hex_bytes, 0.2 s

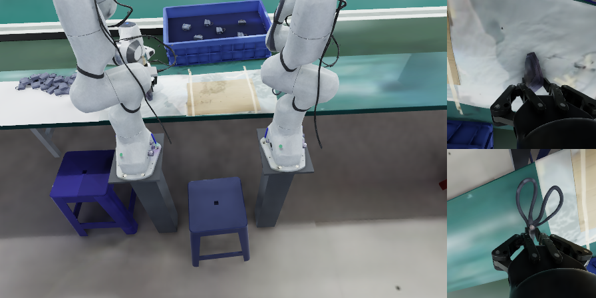R 312 875 1057, 2 100 3, -95 1 30, 21. L -393 921 1047, 0 100 0, -97 0 -25, 50. Camera 934, -1 80 59, 100 1 0

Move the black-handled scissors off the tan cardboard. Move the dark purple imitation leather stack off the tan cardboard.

7756B38077FF8086C7FFF800800800800800800E36
